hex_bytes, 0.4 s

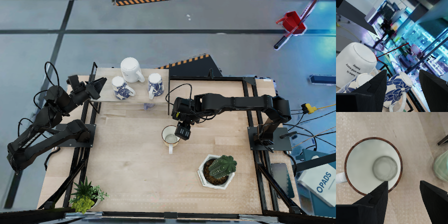R 61 867 319, -38 92 4, 32 10 94, 34. L -271 710 455, 71 3 70, 53 -68 -50, 34. Camera 1037, 0 92 40, 100 0 0

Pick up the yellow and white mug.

7FB8058637FA7B882191D8137EA7C27AC8257D7924
